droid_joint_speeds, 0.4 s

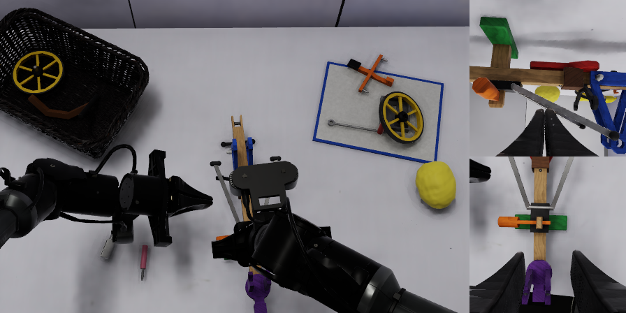R joints 60 95 -76 -15 65 53, 240 -26 186, 34 4 -94, 14 -99 1, 34. L joints -10 104 -50 -75 56 -50, 316 67 103, 8 -84 -54, 99 12 -4, 0. Camera 28 14 931, 40 0 -92, 1 -100 0

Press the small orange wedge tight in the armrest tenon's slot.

[0.00, 0.00, 0.01, -0.01, -0.01, 0.00, 0.68, 0.01, 0.02, -0.02, -0.02, 0.01, 0.01, 1.00]
